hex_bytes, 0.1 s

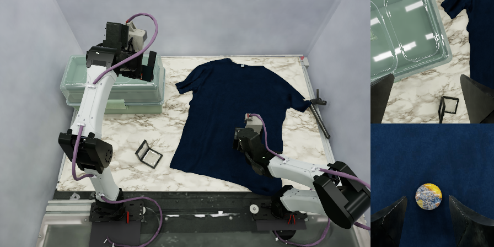R 234 917 438, 4 54 84, 100 -1 -4, 59. L -172 675 585, 25 74 62, 94 -4 -33, 91. Camera 961, -1 87 49, 100 1 0

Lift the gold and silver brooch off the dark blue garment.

8057FF7FE8008008005A8800800800800800800018
